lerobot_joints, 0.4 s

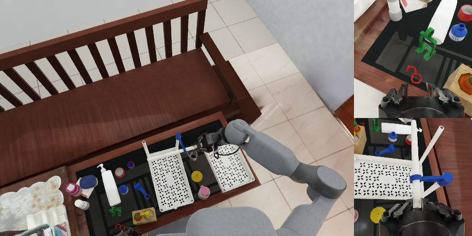R joints 1 44 -46 94 13 -19 -55, 486 -33 276, 10 54 -84, 94 22 25, 16. L joints -64 70 158 -120 -56 6 -52, 129 331 60, 36 35 -86, 70 -72 0, 38. Camera 65 52 1461, 44 -1 -90, -3 -100 -1
{"right_j1.pos": 1.3, "right_j2.pos": 43.9, "right_j3.pos": -46.5, "right_j4.pos": 94.5, "right_j5.pos": 13.1, "right_j6.pos": -18.7, "right_j7.pos": -55.0, "right_grip.pos": 18, "left_j1.pos": -63.6, "left_j2.pos": 69.9, "left_j3.pos": 158.4, "left_j4.pos": -120.3, "left_j5.pos": -55.8, "left_j6.pos": 6.4, "left_j7.pos": -51.9, "left_grip.pos": 43}

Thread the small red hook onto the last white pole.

{"right_j1.pos": 1.3, "right_j2.pos": 43.9, "right_j3.pos": -46.5, "right_j4.pos": 94.5, "right_j5.pos": 13.1, "right_j6.pos": -18.7, "right_j7.pos": -55.0, "right_grip.pos": 0, "left_j1.pos": -66.3, "left_j2.pos": 71.7, "left_j3.pos": 157.0, "left_j4.pos": -115.9, "left_j5.pos": -55.6, "left_j6.pos": 7.9, "left_j7.pos": -49.2, "left_grip.pos": 42}
